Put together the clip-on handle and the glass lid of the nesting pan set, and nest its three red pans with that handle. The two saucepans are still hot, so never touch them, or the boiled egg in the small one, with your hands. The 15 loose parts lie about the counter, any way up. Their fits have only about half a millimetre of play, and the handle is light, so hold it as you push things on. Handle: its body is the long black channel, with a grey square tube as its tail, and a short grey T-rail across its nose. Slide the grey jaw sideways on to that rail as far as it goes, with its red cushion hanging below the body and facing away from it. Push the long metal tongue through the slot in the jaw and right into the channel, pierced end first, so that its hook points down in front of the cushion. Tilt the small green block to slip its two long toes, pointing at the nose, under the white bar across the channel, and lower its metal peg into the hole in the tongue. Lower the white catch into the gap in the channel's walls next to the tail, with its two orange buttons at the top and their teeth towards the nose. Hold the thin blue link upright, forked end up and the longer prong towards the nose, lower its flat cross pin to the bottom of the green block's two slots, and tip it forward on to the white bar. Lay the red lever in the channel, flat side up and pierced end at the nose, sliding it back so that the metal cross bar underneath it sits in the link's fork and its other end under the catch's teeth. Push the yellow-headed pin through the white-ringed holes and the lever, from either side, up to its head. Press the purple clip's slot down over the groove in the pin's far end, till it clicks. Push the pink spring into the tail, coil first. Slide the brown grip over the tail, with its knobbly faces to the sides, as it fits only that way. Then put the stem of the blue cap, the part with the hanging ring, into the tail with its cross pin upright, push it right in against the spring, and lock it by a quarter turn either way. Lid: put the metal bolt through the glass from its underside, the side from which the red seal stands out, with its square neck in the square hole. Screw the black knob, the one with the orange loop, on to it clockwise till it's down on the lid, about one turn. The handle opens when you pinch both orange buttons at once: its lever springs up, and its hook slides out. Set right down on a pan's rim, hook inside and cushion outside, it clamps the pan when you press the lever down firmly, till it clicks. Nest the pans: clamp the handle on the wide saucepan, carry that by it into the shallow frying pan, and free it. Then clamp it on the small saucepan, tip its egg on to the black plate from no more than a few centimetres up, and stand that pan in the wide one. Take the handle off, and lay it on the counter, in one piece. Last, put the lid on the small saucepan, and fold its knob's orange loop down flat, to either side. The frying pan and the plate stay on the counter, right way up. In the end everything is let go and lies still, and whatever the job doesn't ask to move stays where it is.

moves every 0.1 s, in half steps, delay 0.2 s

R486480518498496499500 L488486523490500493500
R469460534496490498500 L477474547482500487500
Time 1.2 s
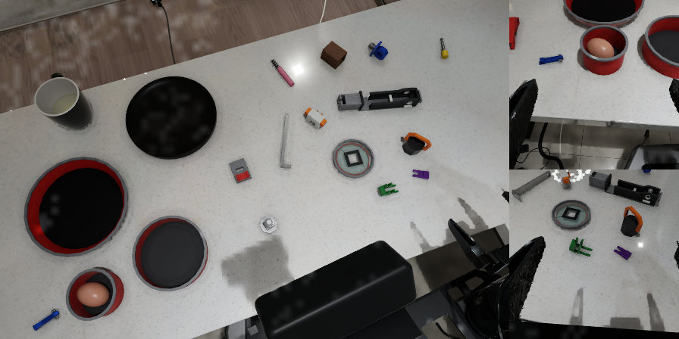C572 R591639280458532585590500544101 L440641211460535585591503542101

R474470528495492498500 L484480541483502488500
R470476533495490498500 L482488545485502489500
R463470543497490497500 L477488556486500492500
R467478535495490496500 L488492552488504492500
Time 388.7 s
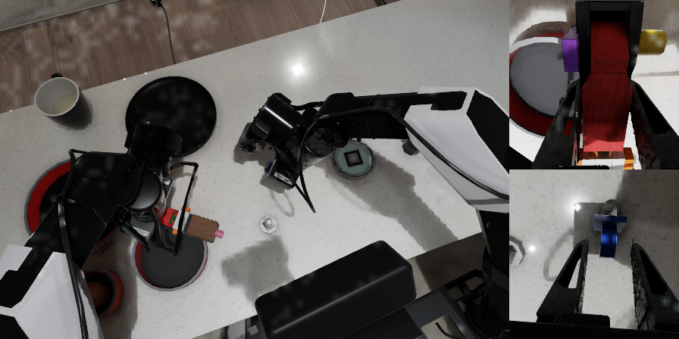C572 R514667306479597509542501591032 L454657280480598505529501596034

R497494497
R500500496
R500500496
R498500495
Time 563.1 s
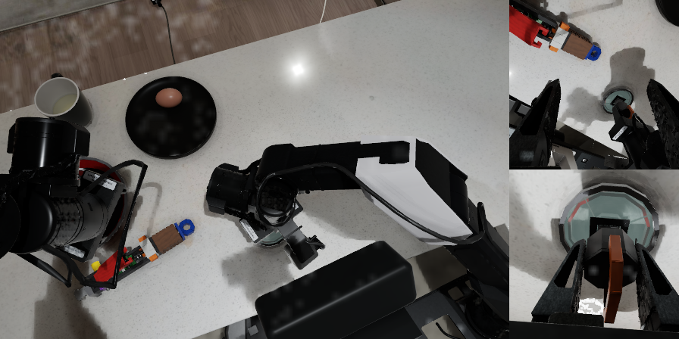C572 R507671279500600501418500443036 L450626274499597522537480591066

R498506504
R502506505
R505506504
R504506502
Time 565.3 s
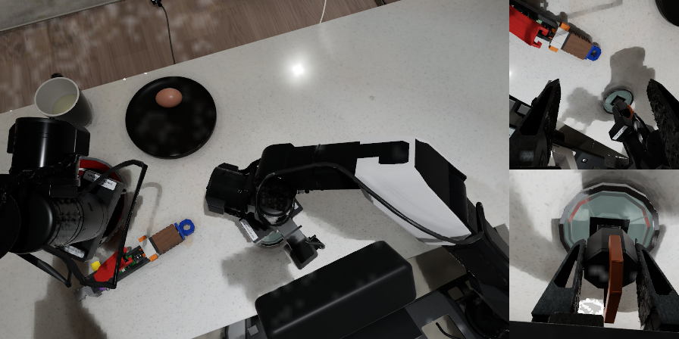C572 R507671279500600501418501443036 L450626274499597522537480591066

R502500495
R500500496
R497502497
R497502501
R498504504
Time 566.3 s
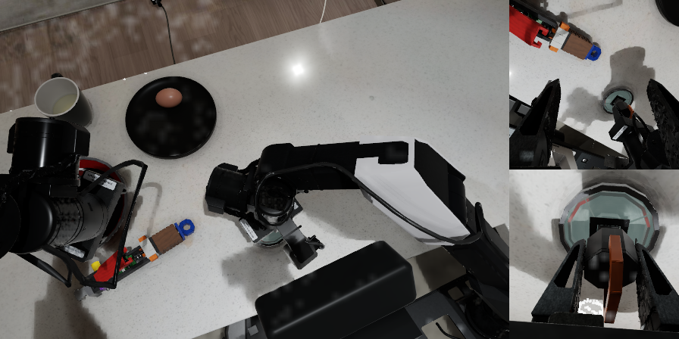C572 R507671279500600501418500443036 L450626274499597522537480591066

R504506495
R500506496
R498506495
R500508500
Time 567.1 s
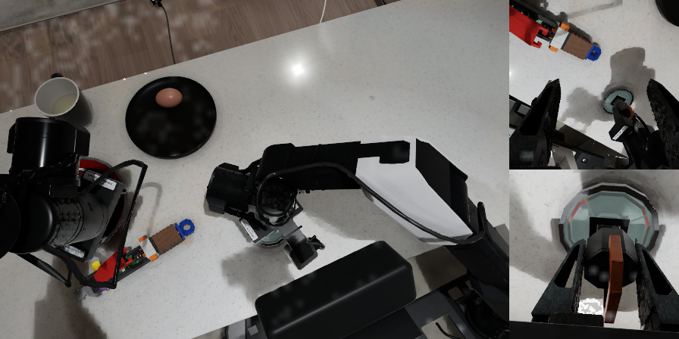C572 R507671279500600501418500443036 L450626274499597522537480591066

hold
hold
hold
R500500500
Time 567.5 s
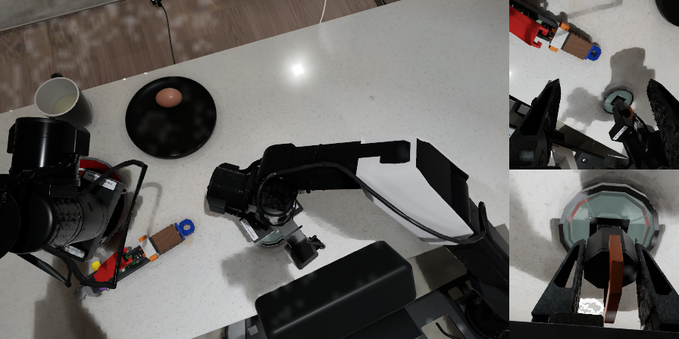C572 R507671279500600501418500443036 L450626274499597522537480591066

R501498503501500498490
R503500503
R505500502
R503500497
R502500495
R501502494
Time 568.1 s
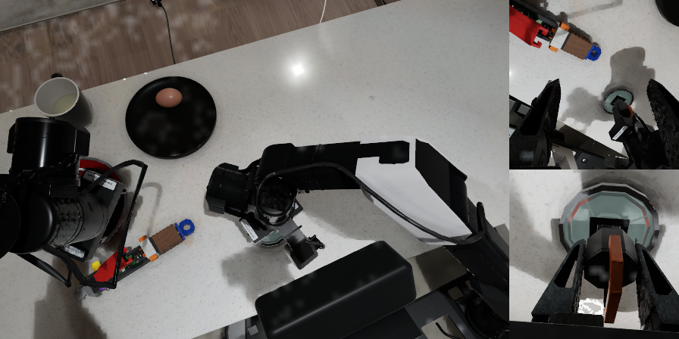C572 R507671279500600501418500443036 L450626274499597522537480591066

R498502495
R497502501
R497504503
R500504504
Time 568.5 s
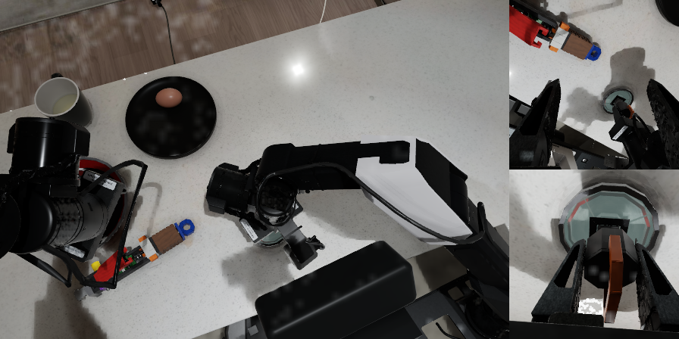C572 R507671279500600501418501443036 L450626274499597522537480591066

R502504505
R504504502
R504504500
R503504497
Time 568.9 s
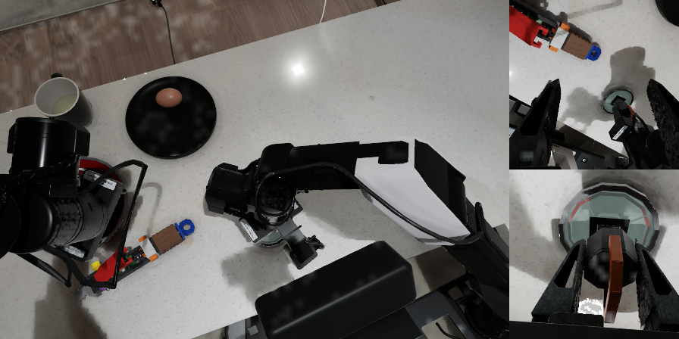C572 R507671279500600501418500443036 L450626274499597522537480591066

R502506495
R501506494
R496506494
R500508500
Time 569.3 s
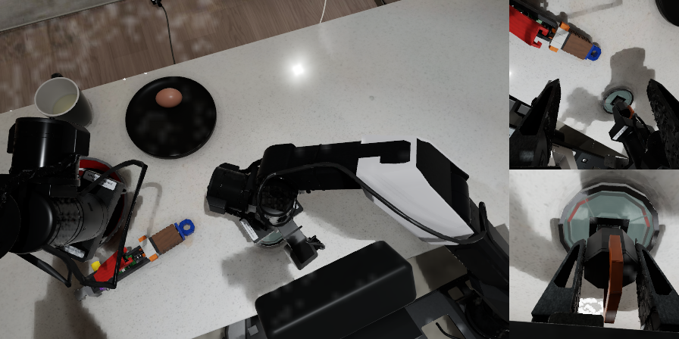C572 R507671279499600501418500443036 L450626274499597522537480591066

R503508503
R502514501
R500500500
hold
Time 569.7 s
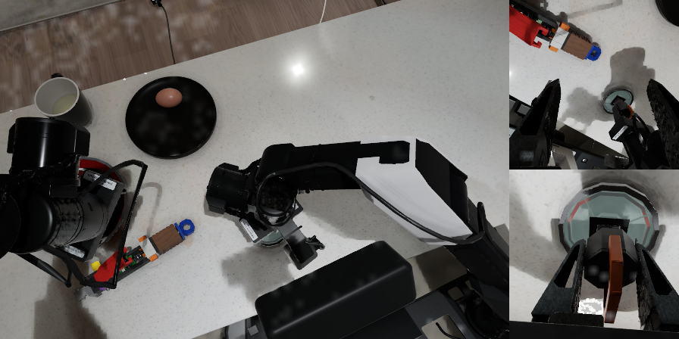C572 R507671279500600501418500443036 L450626274499597522537480591066

hold
hold
hold
R500498500
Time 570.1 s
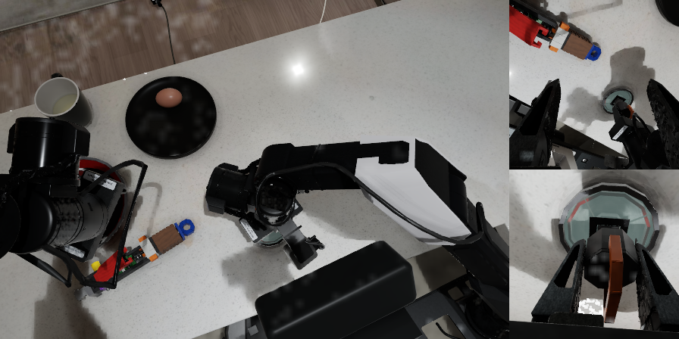C572 R507671279500600501418501443036 L450626274499597522537480591066

R501496503
R504498502
R507500503
R505500498
R505500494
R501500494
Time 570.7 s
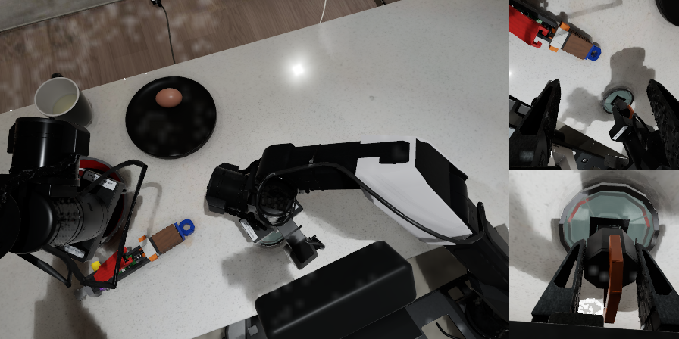C572 R507671279500600501418500443036 L450626274499597522537480591066

R498500495
R497502501
R496504505
R499504506
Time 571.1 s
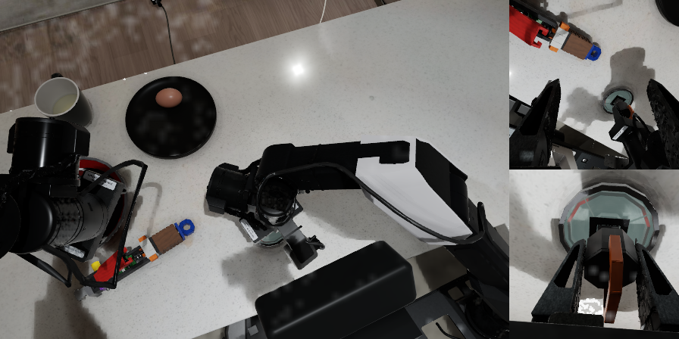C572 R507671279500600501418501443036 L450626274499597522537480591066

R502502505
R505504502
R506504501
R505504498
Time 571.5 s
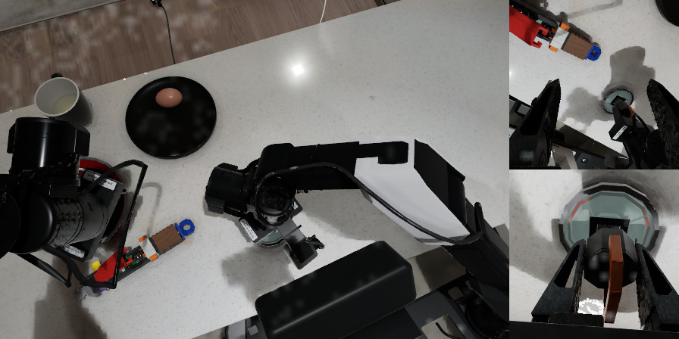C572 R507671279500600501418500443036 L450626274499597522537480591066

R504506495
R501506494
R498506495
R501506498
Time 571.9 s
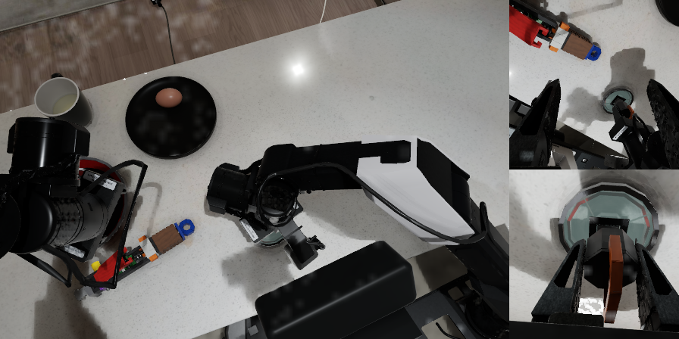C572 R507671279499600501418500443036 L450626274499597522537480591066

R503508503
R504512502
R503518499
R500500500
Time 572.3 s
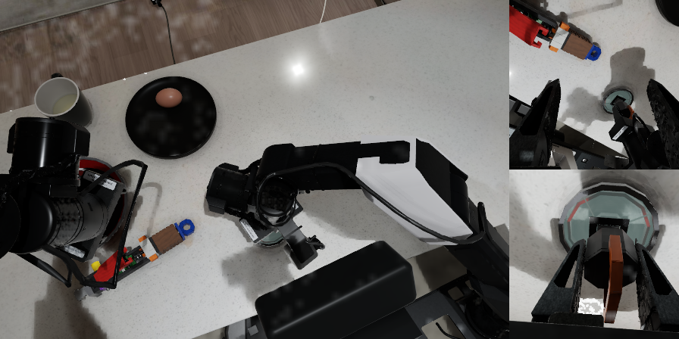C572 R507671279499600501418500443036 L450626274499597522537480591066

R500500500500500500490
R500500500
R501498498
R501496498
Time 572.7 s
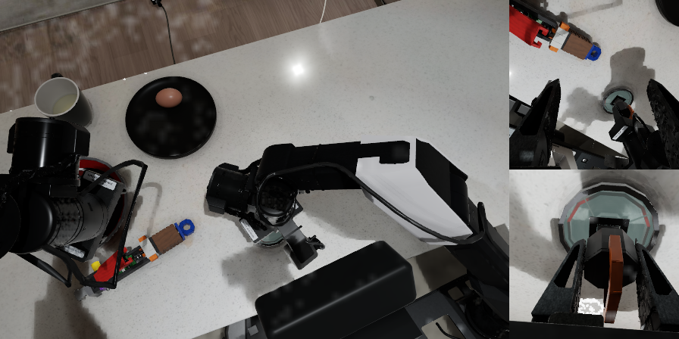C572 R507671279499600501418500443036 L450626274499597522537480591066

hold
R501496498500546500490
R501498498499592502490
R501500498499604502490
R503500499497604501490
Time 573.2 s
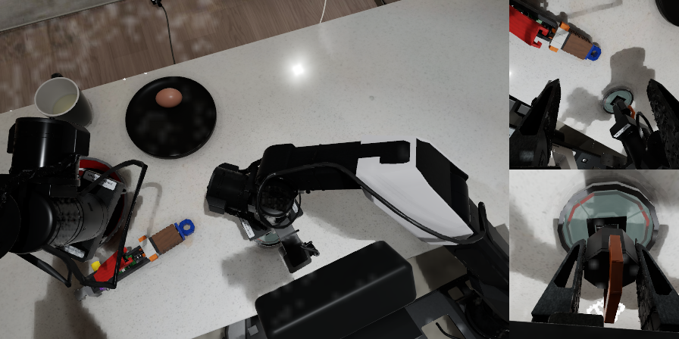C572 R507671279500600501404500474036 L450626274499597522537480591066

R500498500499606502490
R500500500499606502490
R499500502499606502490
R499500502499606502490
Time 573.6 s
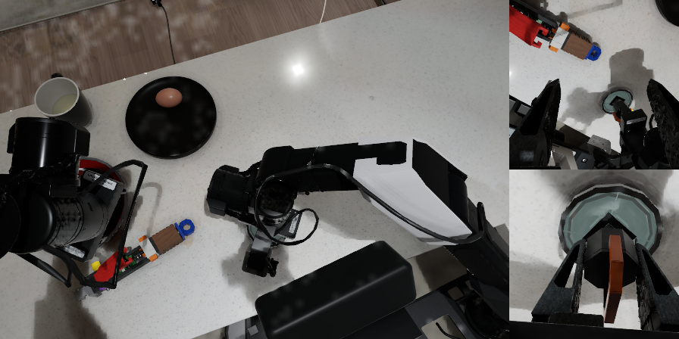C572 R507673279501600501413500550036 L450626274499597522537480591066

R499500502499608502490
R499500502499606502490
R499502502499606502490
R499500502501608503490
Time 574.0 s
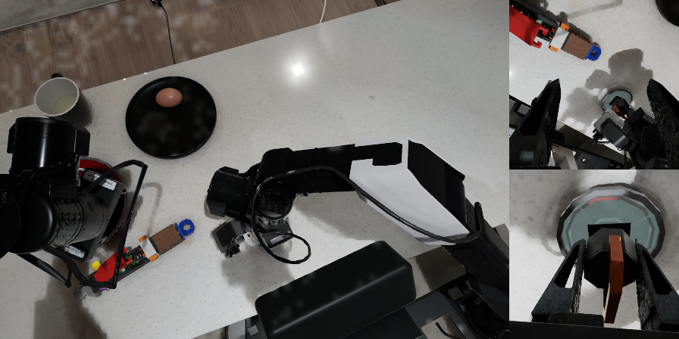C572 R508674279501600500475500597036 L450626274499597522537480591066

R498500504501608503490
R499500502499606502490
R499502502499606502490
R501502503499606502490
